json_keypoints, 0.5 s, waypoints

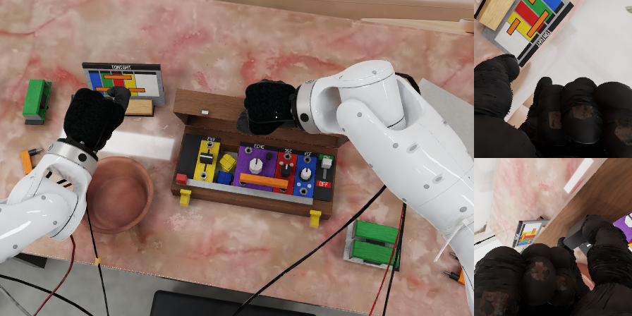R 477 -9 212, 21 2 -98, -5 -100 -3, 25, tips 14 -124 199, 9 -165 197, 8 -122 129, 21 -120 123, 31 -118 111. L 468 281 185, 54 -3 -84, 84 -4 54, 35, tips -11 119 190, -11 169 193, -1 122 126, 9 123 120, 18 125 100. Camera 85 -24 957, 38 6 -93, 15 -99 0
{"right": {"points": [452.0, -11.8, 329.7, 478.2, 12.9, 213.0, 475.9, -31.6, 211.6], "thumb": [13.8, -123.9, 198.5], "index": [8.5, -165.2, 196.6], "middle": [8.2, -121.7, 129.4], "ring": [21.3, -120.3, 123.2], "little": [31.5, -117.7, 111.0]}, "left": {"points": [402.8, 283.8, 285.8, 490.9, 279.6, 199.9, 444.7, 281.8, 170.0], "thumb": [-11.1, 118.8, 190.0], "index": [-10.9, 169.2, 192.8], "middle": [-0.9, 122.0, 125.6], "ring": [8.8, 123.0, 119.8], "little": [17.8, 124.8, 100.5]}}

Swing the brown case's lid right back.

{"right": {"points": [511.9, -13.4, 331.8, 527.4, 5.7, 212.9, 525.3, -31.4, 212.5], "thumb": [14.0, -123.8, 198.5], "index": [8.4, -165.6, 196.8], "ring": [21.2, -120.3, 123.1]}, "left": {"points": [402.9, 284.1, 285.7, 492.0, 279.7, 200.5, 443.6, 282.1, 169.2], "thumb": [-10.4, 119.3, 189.8], "index": [-10.5, 168.5, 192.5]}}
